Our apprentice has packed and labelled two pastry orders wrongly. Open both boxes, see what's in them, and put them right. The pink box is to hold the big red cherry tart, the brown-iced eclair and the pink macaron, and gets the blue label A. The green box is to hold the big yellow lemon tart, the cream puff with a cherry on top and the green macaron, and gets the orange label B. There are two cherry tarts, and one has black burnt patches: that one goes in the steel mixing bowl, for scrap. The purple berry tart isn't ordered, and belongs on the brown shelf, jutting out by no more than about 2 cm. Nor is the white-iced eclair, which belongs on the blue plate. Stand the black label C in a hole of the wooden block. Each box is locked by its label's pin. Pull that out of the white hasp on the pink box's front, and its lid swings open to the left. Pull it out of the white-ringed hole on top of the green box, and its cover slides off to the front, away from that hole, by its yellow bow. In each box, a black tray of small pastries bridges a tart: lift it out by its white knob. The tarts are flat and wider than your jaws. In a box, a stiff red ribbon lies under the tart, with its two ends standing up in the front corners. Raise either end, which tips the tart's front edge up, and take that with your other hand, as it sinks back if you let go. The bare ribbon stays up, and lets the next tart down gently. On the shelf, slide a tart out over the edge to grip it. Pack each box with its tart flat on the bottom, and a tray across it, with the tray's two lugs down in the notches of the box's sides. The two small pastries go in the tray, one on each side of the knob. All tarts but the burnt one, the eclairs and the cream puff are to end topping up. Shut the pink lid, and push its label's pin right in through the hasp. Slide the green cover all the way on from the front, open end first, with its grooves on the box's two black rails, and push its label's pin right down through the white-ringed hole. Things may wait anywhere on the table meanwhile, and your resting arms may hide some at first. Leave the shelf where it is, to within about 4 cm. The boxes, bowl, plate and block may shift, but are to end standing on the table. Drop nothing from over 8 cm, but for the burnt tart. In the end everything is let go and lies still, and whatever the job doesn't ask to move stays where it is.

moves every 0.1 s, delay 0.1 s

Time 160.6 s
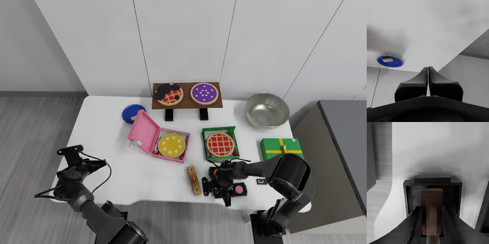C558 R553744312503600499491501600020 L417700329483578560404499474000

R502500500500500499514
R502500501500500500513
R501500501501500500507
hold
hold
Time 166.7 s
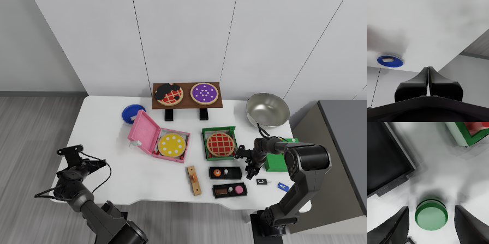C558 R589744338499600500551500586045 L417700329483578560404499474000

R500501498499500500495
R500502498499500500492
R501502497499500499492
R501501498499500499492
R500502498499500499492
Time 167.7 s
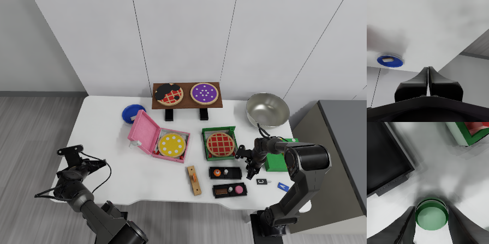C558 R590744338499600500550500586033 L417700329483578560404499474000

R500502499
hold
R500501498
R500501498
R500502498
R501502499
R501501499
R500502498
R500502498
R500502499
R500501498
R500486498
R500471498
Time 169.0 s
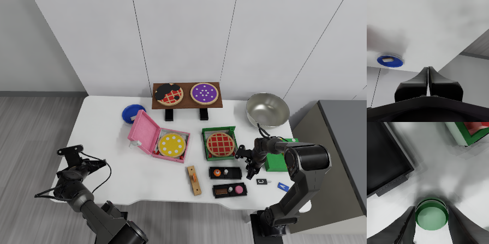C558 R589744338499600500551500586033 L417700329483578560404499474000

R491468496500493500500
R482474491499487500500
R474485488498481500500
R469492488498478500500
R469497488498477500500
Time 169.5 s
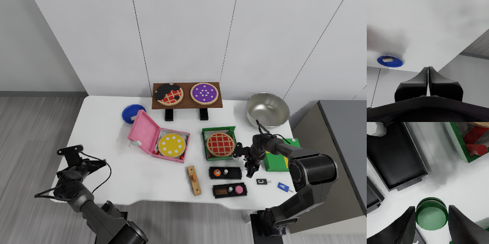C558 R583735337499600501535499594033 L417700329483578560404499474000

R472500489497479499500
R479501490497483499500
R483501492498486499500
R486502492498488499500
R487502494499490499500
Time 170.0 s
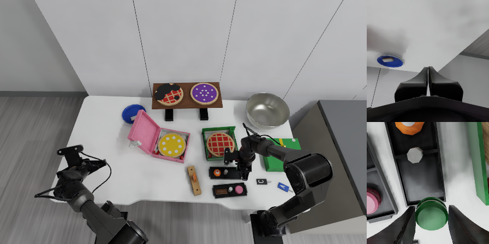C558 R573734336498600501512500599033 L417700329483578560404499474000

R489503495499492500500
R491503496499493500500
R491502497500493500500
R491502497500494500500
R496501497499496499500
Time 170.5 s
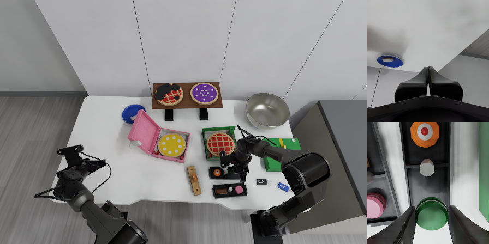C558 R570734334498600500503500600033 L417700329483578560404499474000

R500501497
R501501497
R501502498
R501502498
R501502498
R500502498
R500502498
R500501498
R501501498
R501501498
R500501498
R500501498
R501501498
R500501498
R501509497499500498500
R501516496
R502518496
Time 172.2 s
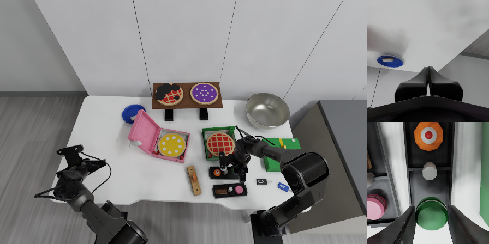C558 R569736334499600499501501600033 L417700329483578560404499474000

R502518496
R502516497
R502513497
R502511497
R502511496
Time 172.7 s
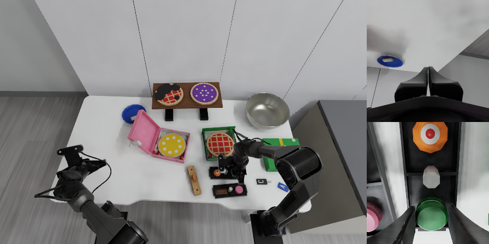C558 R569741334499600499502501600033 L417700329483578560404499474000

R502511496
R502507497
R501502499
R501501498500499499514
R501501498500499499513
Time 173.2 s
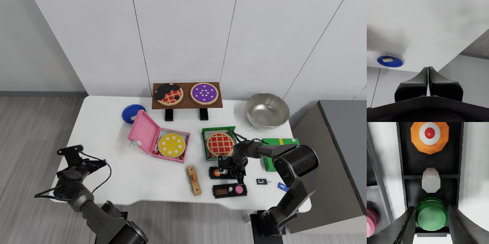C558 R569743334499600499502501600038 L417700329483578560404499474000

R501501499500499499507
R501501498
R501501499
hold
hold
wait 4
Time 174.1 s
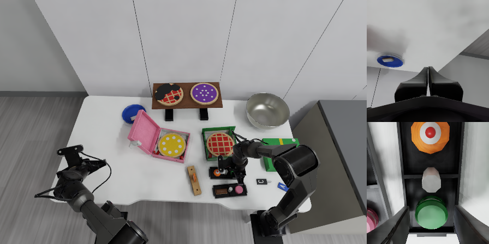C558 R569743334500600499501501600045 L417700329483578560404499474000

hold
hold
R498483500501502501500
R496466500501504502500
R490464508505510506500
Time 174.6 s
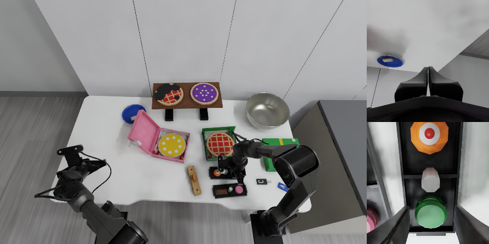C558 R569740335499600501502499600045 L417700329483578560404499474000

R485471513506515510500
R480480516507520513500
R477483517507522514500
R476484519507523515505
R474484520508522515505
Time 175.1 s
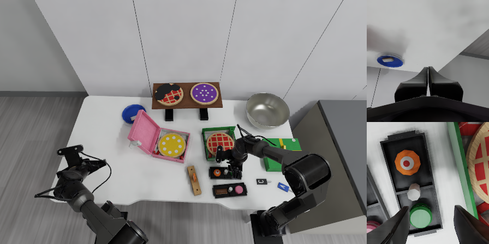C558 R561731340486598512528493596048 L417700329483578560404499474000

R474487520506522515500
R475490520505522514500
R475490520504522515500
R475490520504522515500
R476489520503522515500
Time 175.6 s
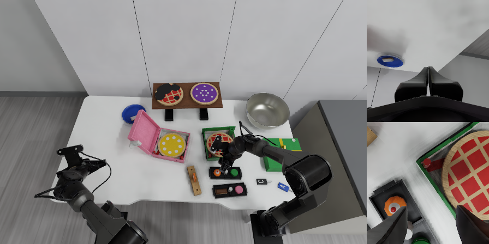C558 R552728347474594524556495582049 L417700329483578560404499474000

R476489521503522515500
R476489521502522516505
R476489521502522516505
R476489521502522516500
R476489521502522516500
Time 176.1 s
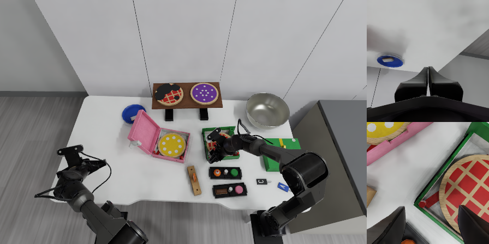C558 R542726354465587535578506562054 L417700329483578560404499474000

R477489521501522516500
R477489521501522517500
R477489522501522517500
R478488522501522517500
R478488522500522517500
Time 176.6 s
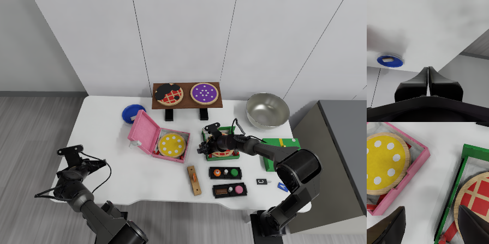C558 R533723361460579546590523538054 L417700329483578560404499474000

R479488522500522517500
R479489522500521517506
R479489522500521517506
R479488522500521517500
R480488521500521517500
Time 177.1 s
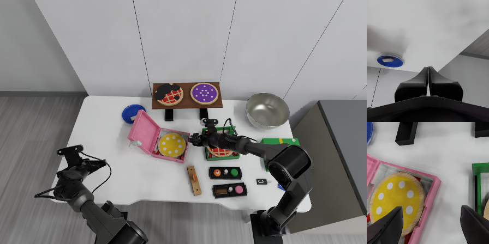C558 R524721368459572556590541514059 L417700329483578560404499474000

R480488521500520518500
R481488521500520518500
R481488522501520518500
R481488521502519517500
R481488521501520518500
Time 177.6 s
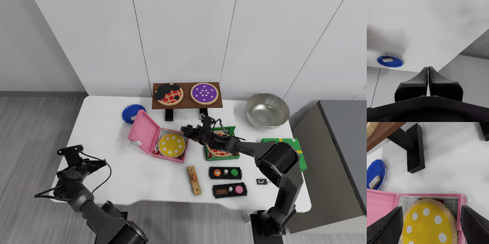C558 R515718376460563567579561491059 L417700329483578560404499474000

R482488521501520518500
R483488521501520519506
R483488521501519519506
R484488521502519519500
R484488521502519519500
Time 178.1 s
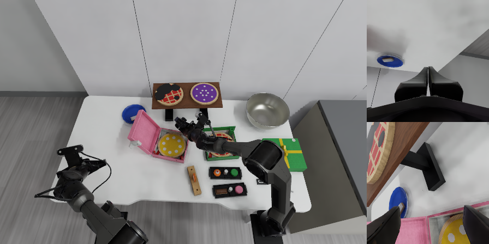C558 R505715384465552578554579471065 L417700329483578560404499474000

R484489520502518519500
R485489520502518519500
R485489520503518520500
R486488520504517520500
R486488520504517520500
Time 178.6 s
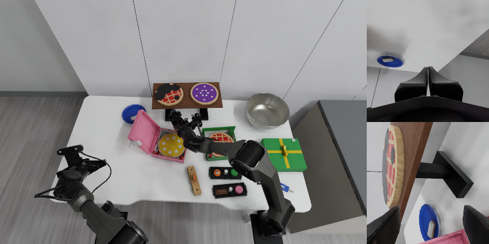C558 R497713391471542586527590465065 L417700329483578560404499474000

R486488521504516520500
R490492528503513516500
R493495535502510513500
R498497526502506507500
R503498527501504503500
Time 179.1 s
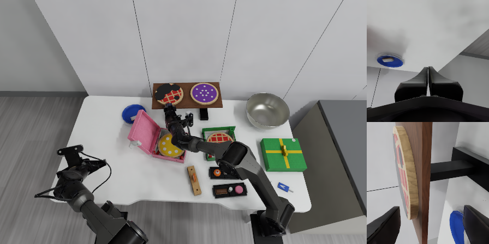C558 R490712401477533591502594466065 L417700329483578560404499474000

R505498528
R504498526
R503499523
R502500519
R501499516
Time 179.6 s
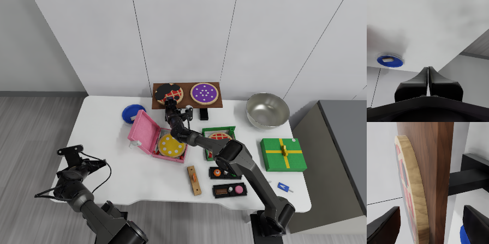C558 R491713411479532592500594467065 L417700329483578560404499474000

R502499514
R502498512
R502498512
R502497510
R501495506501500500500
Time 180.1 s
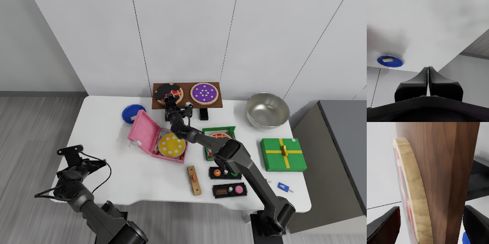C558 R491713415479532592501594467065 L417700329483578560404499474000

R499493502
R499493501
R500494501
R502495502
R502495502
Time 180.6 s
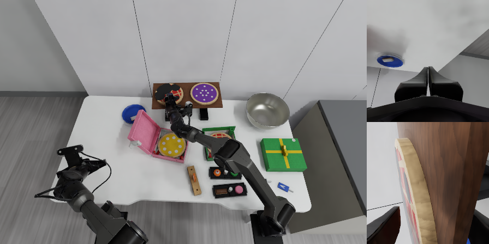C558 R490713415479532592500594467065 L417700329483578560404499474000

R502495502
R502495502
R501495502
R501495502
R501496501
R501497501
R501497501
R501497501
R501497501
R501497501
R501497501
R501497500
R501497500
R500497500
R500497500
R503508499
R505519499500501499500
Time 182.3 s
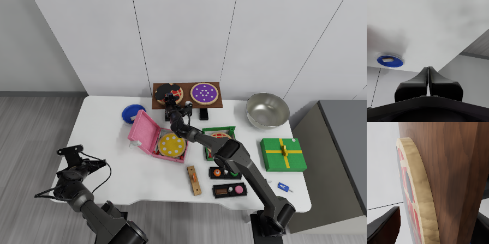C558 R490713415479532592501595468065 L417700329483578560404499474000

R504525495
R503527492
R503520484500501500500
R503516477500500500500
R502519471
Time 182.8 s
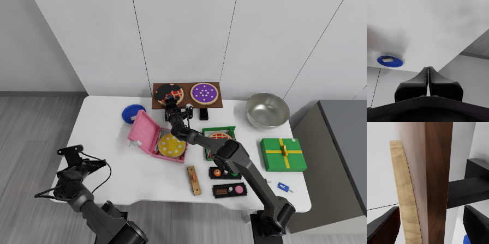C558 R492715412480527594499596472066 L417700329483578560404499474000

R500522468497499499500
R499523471497499499500
R498524473496498499500
R498525476496498498500
R497526476495498498500
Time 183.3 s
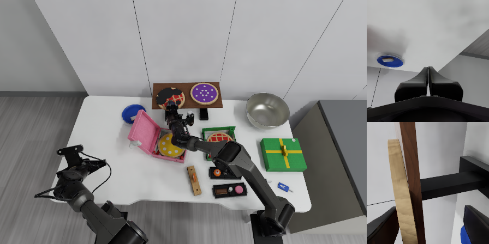C558 R493715405480525595497596474066 L417700329483578560404499474000

R497528481494498497500
R496531486493497497500
R497519487493497497500
R497507485492497496500
R497495486493497497500
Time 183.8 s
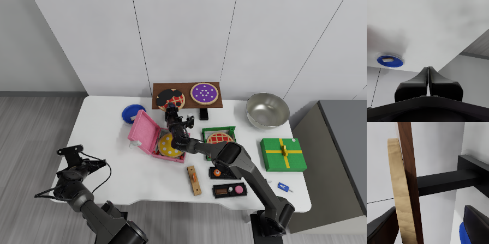C558 R493715402481526595498596473066 L417700329483578560404499474000

R496482489495497498500
R497488493497498499500
R500495497
hold
hold
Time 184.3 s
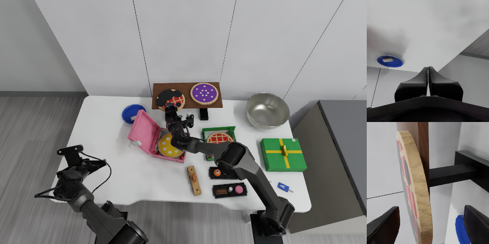C558 R492712400479531593499595468066 L417700329483578560404499474000

hold
hold
hold
hold
R500497500
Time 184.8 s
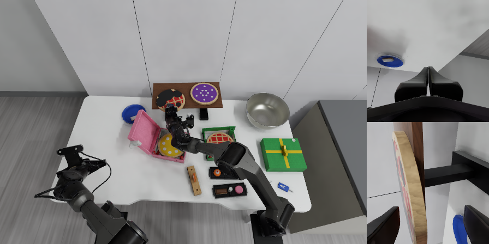C558 R492713399479532592500594467066 L417700329483578560404499474000

R500497500
hold
hold
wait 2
R509496502
R518492504
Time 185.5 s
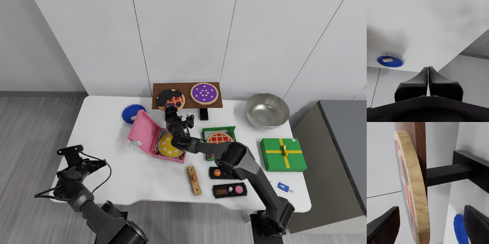C558 R492712399479532592500594467066 L417700329483578560404499474000

R515484505501500500492
R510478506501501500492
R502476502501500499490
R497478498501499499493
R499479500501499500486
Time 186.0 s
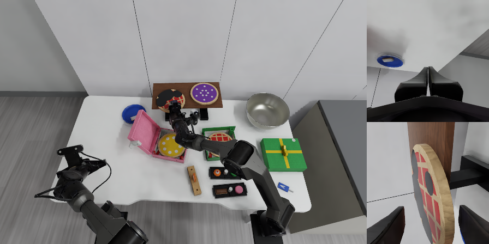C558 R496705400479532592500595468053 L417700329483578560404499474000

R502480504500500500489
R502481506500501500478
R501480507501501501482
R501487506501501500491
R500495504
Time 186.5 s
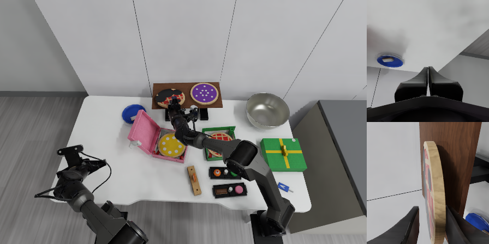C558 R495700400478532592501595467025 L417700329483578560404499474000

R500498503
R500498503501501500476
R500498503501501500476
R500498503501501500490
R500502502500500500491
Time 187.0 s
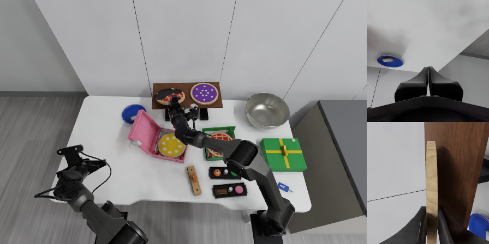C558 R495699401478531592500595468010 L417700329483578560404499474000

R500502502500500500491
R500502502500500500491
R500501502
R500502502
R500502502
R500502502
R500502502
R500502502
R500501502
R500501502
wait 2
R505490493500501500491
R510478486499502499491
R524477487498501500491
R536475492497500501491
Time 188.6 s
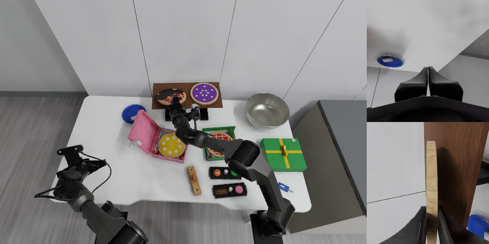C558 R498696399479533592501594466010 L417700329483578560404499474000

R539478495497498502491
R544482500497499501491
R545484501497499501491
R544486500497498500491
R528488499
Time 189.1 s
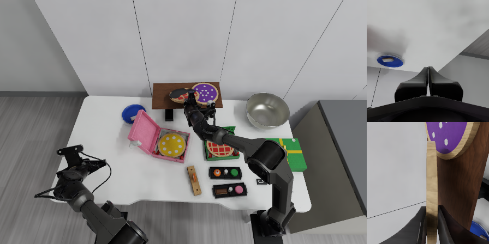C558 R518691399478540589500591459010 L417700329483578560404499474000

R528489499
R534489499499499500491
R539489499498499501491
R530489500
R530489500500500500491
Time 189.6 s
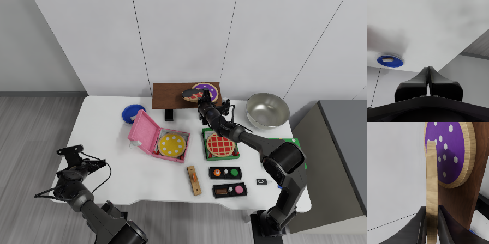C558 R530690399477543587500590456010 L417700329483578560404499474000

R534490499499500500491
R540491499498500500491
R531491500
R531492500499500499491
R534493499
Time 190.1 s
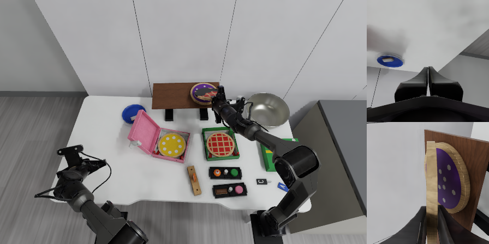C558 R545689400477547585501588452010 L417700329483578560404499474000

R539493498499499498491
R530493499
R530493499499500499491
R534494499498501499491
R540496499496501499491
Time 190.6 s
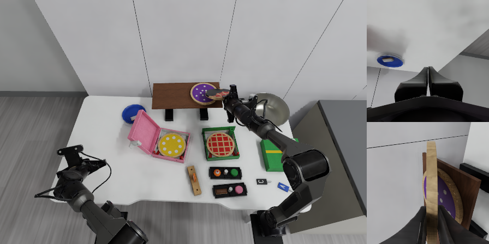C558 R557689400478551583502586448010 L417700329483578560404499474000

R530495499
R530494499499500498491
R534492501499499496491
R540492502499498495491
R529489502
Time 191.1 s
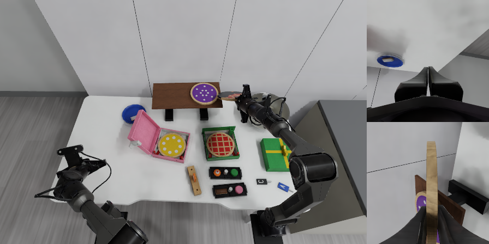C558 R573691400480557579505582442010 L417700329483578560404499474000

R527493502499498497491
R530498502497499497491
R536503501495498496491
R530504502496499497491
R530504501496498497491
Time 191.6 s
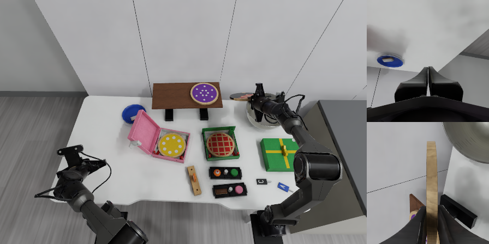C558 R587693401481564575509577437010 L417700329483578560404499474000

R533504501495498496491
R539504501494497495491
R529502501496498496491
R529503500496498496491
R532505500495498496491
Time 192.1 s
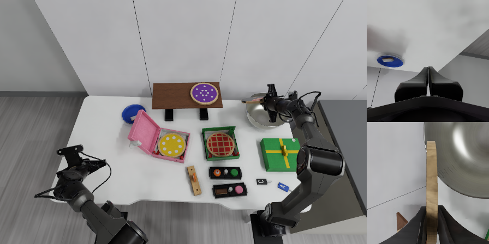C558 R600696400482570569514571431010 L417700329483578560404499474000

R537507500494497496491
R528504500496498497491
R527507500496498497491
R529510500495498497491
R530513500495497497491
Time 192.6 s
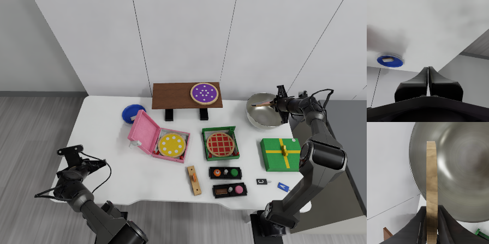C558 R613700400483577562518564425010 L417700329483578560404499474000

R524521500497499498491
R513528502499500499491
R504520503
R501519504
R501518504503502500491
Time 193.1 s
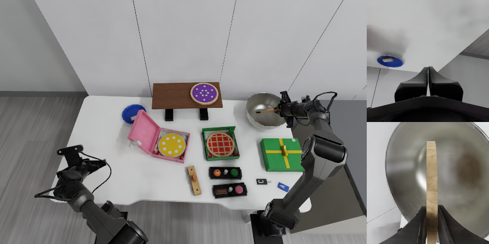C558 R619711399483581557520559422010 L417700329483578560404499474000

R502517504503502500491
R502515504503502500491
R502512504503502500491
R502508504503502500491
R502506503502502500491
